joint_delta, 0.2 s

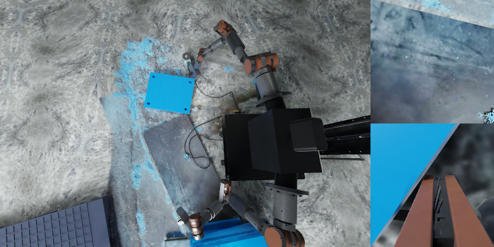R joints -91 20 41 -64 103 26 -40, 351 -725 63, 22 5 -98, 41 -91 4, 0. L joints -115 -107 75 -120 23 121 -24, 467 440 360, 29 -1 -96, 58 -80 19, 72. Camera 444 62 1497, -1 -21 -98, -100 3 0

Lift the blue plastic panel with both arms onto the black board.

R493501505488518497486500 L500500500500500500500499
